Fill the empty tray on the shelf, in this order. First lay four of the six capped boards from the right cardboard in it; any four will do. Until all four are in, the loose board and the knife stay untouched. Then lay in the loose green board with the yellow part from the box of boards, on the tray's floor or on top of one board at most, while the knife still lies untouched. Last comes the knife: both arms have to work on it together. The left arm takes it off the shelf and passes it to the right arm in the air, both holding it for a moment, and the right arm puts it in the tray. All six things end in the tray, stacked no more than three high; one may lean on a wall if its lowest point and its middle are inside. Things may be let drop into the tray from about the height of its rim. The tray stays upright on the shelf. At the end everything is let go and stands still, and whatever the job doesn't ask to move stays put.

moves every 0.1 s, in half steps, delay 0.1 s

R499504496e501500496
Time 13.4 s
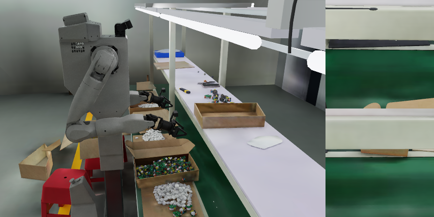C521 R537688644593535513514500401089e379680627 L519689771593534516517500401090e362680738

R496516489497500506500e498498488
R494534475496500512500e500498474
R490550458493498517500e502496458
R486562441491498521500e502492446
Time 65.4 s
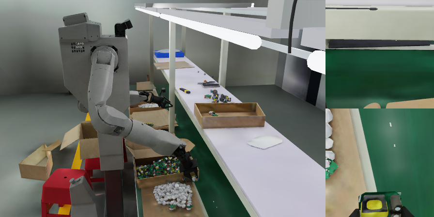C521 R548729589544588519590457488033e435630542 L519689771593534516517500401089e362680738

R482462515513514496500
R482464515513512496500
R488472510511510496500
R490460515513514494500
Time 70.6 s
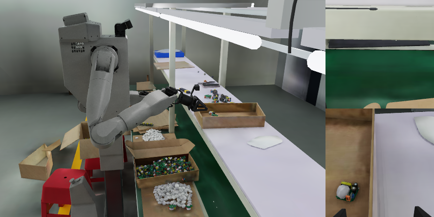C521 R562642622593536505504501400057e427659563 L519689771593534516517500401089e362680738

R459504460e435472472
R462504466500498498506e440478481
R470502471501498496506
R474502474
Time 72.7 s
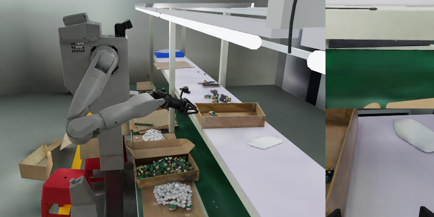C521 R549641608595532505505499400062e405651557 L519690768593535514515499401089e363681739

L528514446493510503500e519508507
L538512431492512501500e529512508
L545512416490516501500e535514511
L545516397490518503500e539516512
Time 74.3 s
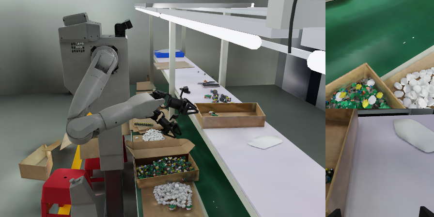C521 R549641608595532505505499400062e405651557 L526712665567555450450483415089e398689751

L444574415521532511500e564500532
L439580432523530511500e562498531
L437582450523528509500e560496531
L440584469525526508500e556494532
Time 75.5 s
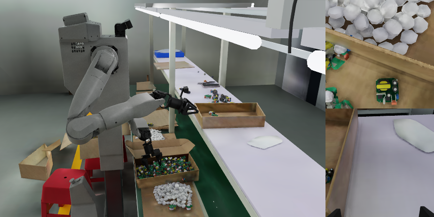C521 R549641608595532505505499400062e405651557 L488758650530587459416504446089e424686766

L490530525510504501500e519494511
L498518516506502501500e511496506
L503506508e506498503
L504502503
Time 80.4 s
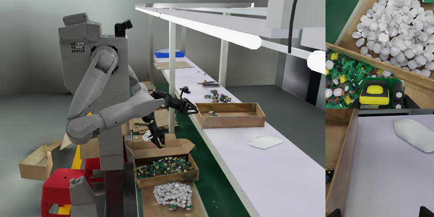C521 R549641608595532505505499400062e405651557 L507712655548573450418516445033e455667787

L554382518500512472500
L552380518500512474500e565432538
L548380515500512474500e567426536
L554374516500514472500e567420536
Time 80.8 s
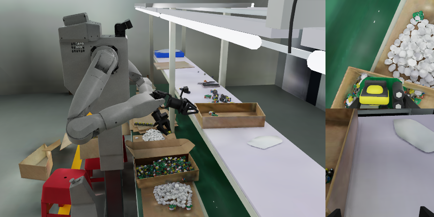C521 R549641608595532505505499400062e405651557 L515691658554564446417530452033e465656794

L556370516500514470500
L558374519500512470500
L554380516500512474500
L555382514500512474500
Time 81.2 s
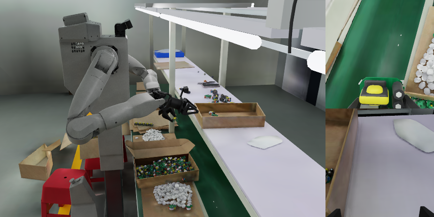C521 R549641608595532505505499400062e405651557 L523671660559555441420543459033e474643799

L569386510502512474500
L580392508501510476500e552406516
L580416504502508484500
L581438502504506488500
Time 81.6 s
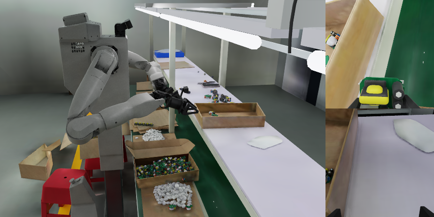C521 R549641608595532505505499400062e405651557 L536652661562546437424554465033e482630802

L577454499503504492500
L549470497503502494500
L550480493
L562486489504502499500
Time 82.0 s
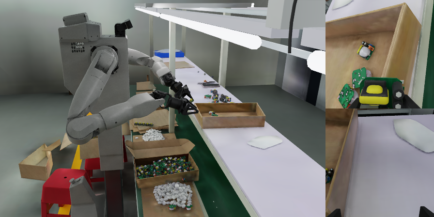C521 R549641608595532505505499400062e405651557 L549647661562547437424557468033e488621800

L579484487504502499500
L558482492
L554484490502502498500
L561496487503502505500
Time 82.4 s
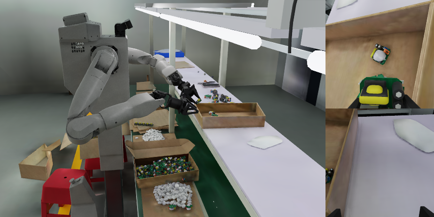C521 R549641608595532505505499400062e405651557 L559646660561548437424557469033e492618796

L579498487506500503500
L554492488
L552492487504500501500
L561500485505502505500
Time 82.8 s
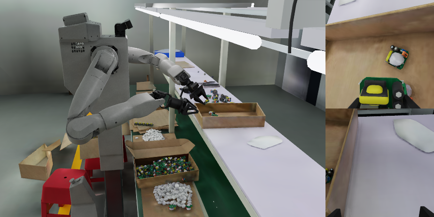C521 R549641608595532505505499400062e405651557 L571647658560551439422556471033e496615790

L579502485505500505500e525492453
L556492488e517500466
L550506487504500503500
L551526485507502507500
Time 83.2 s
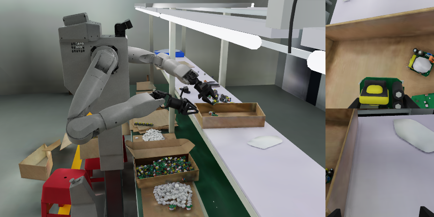C521 R549641608595532505505499400062e405651557 L584649656558556440420554473033e500613782

L568536488509498507500
L546516489506500503500
L540516486506502503500
L542530486507502507500e513508451
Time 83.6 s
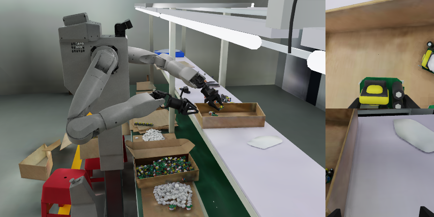C521 R549641608595532505505499400062e405651557 L592655654555561442418551476033e503613775

L558546492511498508500e513516437
L532536489507500507500
L510516489504500503516
L497500492500502500516
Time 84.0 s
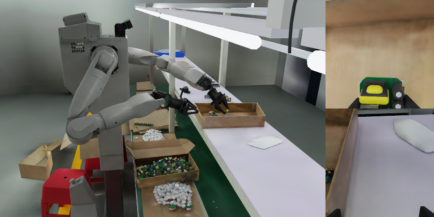C521 R549641608595532505505499400062e405651557 L600661653553566447416550478037e505614768

L500496498500500500512
hold
hold
hold
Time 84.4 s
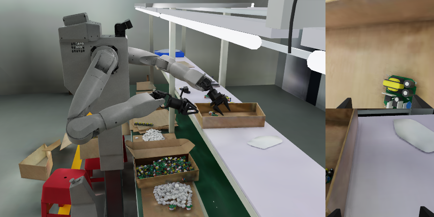C521 R549641608595532505505499400062e405651557 L600661652553566446416550478048e505614769

hold
L494458515500500500507
L488418529500500500507
L486390540498500500512
L495376546499500496509
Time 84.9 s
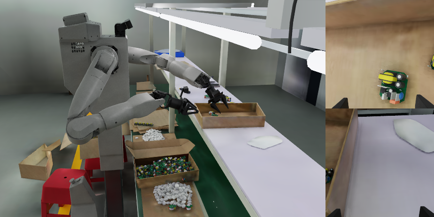C521 R549641608595532505505499400062e405651557 L596651656552566446416549479058e504610773

L498426530500500498505
L498474512
L496506499
L492516497
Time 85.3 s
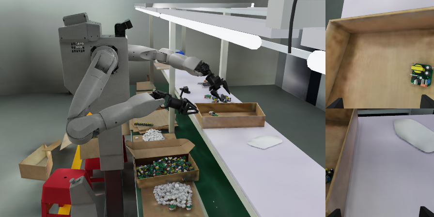C521 R549641608595532505505499400062e405651557 L597640660554565446417551478062e504604778

L494506497
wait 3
L500500502e500500500
L501500506e499500504
L504502517502498500500e497498510
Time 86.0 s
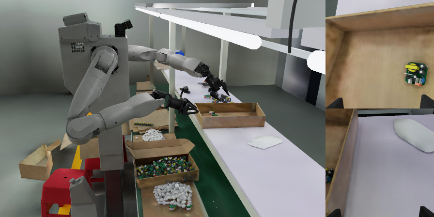C521 R549641608595532505505499400062e405651557 L596641660553565446416550478062e504604779

L504504529e495496518
L506504543504498501500e492496525
L508508554506496501500e489494531
L509506562508496499500e487494534
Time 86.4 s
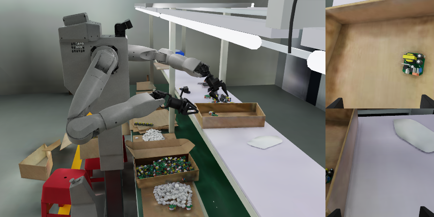C521 R549641608595532505505499400062e405651557 L596643667552568448416549478062e503604783

L508504568508496499500e486492538
L507502576508496501500e483490544
L508504586508494501500e479488547
L507504592510494501500e476488551
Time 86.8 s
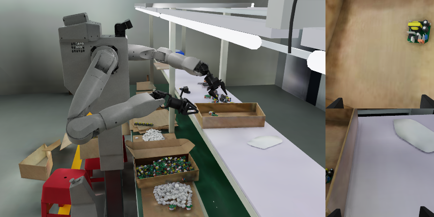C521 R549641608595532505505499400062e405651557 L597644679552571452415549479062e500603789

L504506598510494501500e474488553
L503506602510494501500e472488556
L499506607510492503500e467486558
L498504613512492504500e465486560
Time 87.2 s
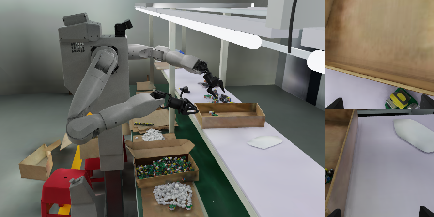C521 R549641608595532505505499400062e405651557 L596646697552575459415547479062e495601800

L493502614512492502500e461486561
L491502618512492502500e457484560
L485504619512492504500e455484562
L482502623511490506500e451486561
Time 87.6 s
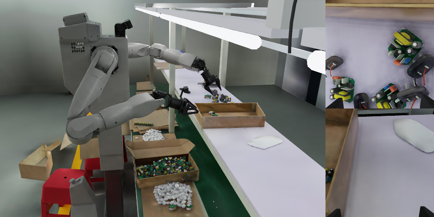C521 R549641608595532505505499400062e405651557 L593648718551580467414546479062e487598811

L478500622509490505500e449486561
L474500622510490503500e445484561
L470502623509490505500e443484558
L466502620509488505500e442486554
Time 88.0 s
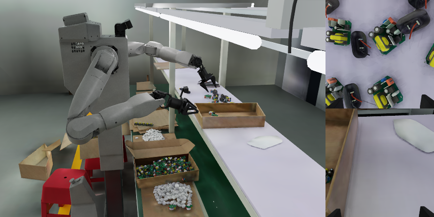C521 R549641608595532505505499400062e405651557 L588650740548584475413543477062e477596821

L465498618509488505500e440488552
L459498615509490505500e438488550
L457500613509490505500e436488547
L454500610509488507500e435488545
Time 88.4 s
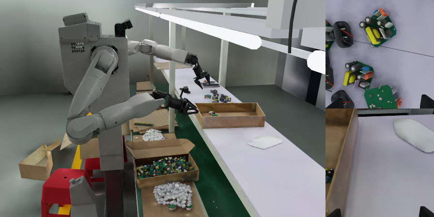C521 R549641608595532505505499400063e405651557 L578651763545588484412540473062e464594832

L452498606507488507500e435488541
L451496600507488505500e434490539
L450496596507490505500e434490537
L446498591507490507500e435492533
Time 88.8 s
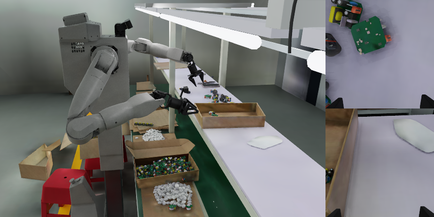C521 R549641608595532505505499400063e405651557 L570651779541591491412537469062e454592838

L447498585505490507500e435492529
L448498581505488505500e437494527
L447498575505490505500e438494523
L447498569503490507500e440494522
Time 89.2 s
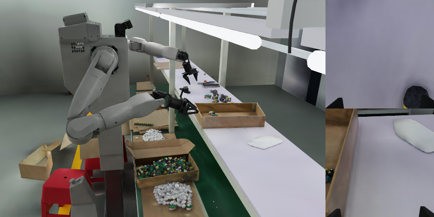C521 R549641608595532505505499400063e405651557 L557652795536593496413532464062e441591844

L452496564503490505500e445496518
L457496556504492503500e449496515
L456498550503492505500e452498513
L459498545503494505500e456498512
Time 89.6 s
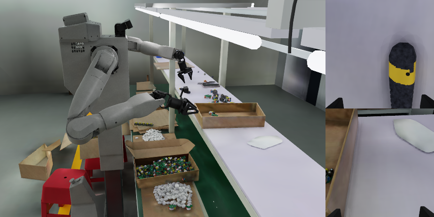C521 R549641608595532505505499400063e405651557 L549652804532595499413529460062e432590847

L464498541502494502500e460498508
L469498534502494502500e465498507
L473498530502494502500e471498506
L480498523e479498505
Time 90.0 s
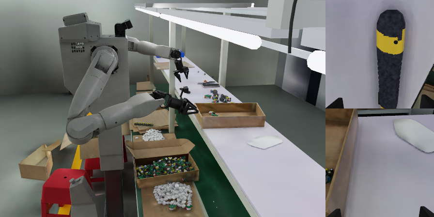C521 R549641608595532505505499400063e405651557 L543652811530595501414528456062e426590848

L487496516e483498504
L492496511e492500501
L499496508e496500501
L499498504
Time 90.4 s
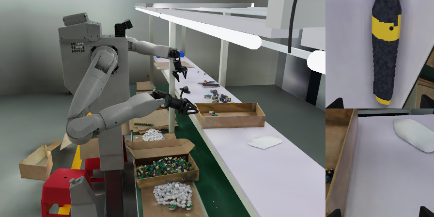C521 R549641608595532505505499400063e405651557 L541652812530595502415527456062e423590849

L499498504
hold
L501500504
hold
hold
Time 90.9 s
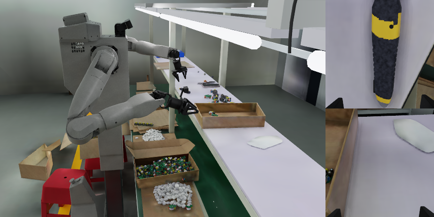C521 R549641608595532505505499400063e405651557 L541652813528596501414526456062e427590848

hold
L514524490498500514500
L527548480496500526500
L538546475499502522500
L537546467499504522500e580530475
L530548472497502524500e575538473
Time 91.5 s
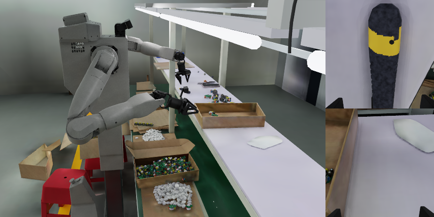C521 R549641608595532505505499400063e405651557 L546659808516599500411514457062e436592845

L529560482496500526500e573542470
L517556480497500520500
L503548480499502510500
L499532492
